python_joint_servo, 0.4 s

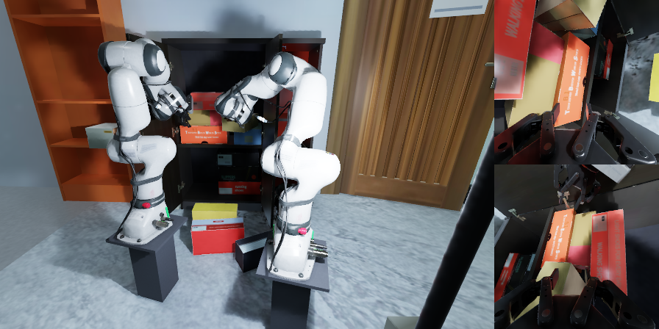R joints -11 22 57 -116 18 199 -120, 619 186 751, 65 67 -36, 31 20 93, 57. L joints 20 -15 -10 -140 -48 166 124, 588 426 687, 71 -3 -71, -68 -32 -66, 57. Camera -730 -333 921, 91 26 -33, 27 -96 1
right.servo_j([-0.191, 0.378, 0.990, -2.031, 0.309, 3.476, -2.086])
right.gripper.move(0.057)
left.servo_j([0.351, -0.261, -0.167, -2.448, -0.841, 2.892, 2.168])
left.gripper.move(0.057)

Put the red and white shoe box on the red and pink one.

right.servo_j([-0.226, 0.305, 1.006, -2.141, 0.196, 3.460, -1.879])
right.gripper.move(0.056)
left.servo_j([0.297, -0.278, -0.150, -2.544, -0.937, 2.899, 2.225])
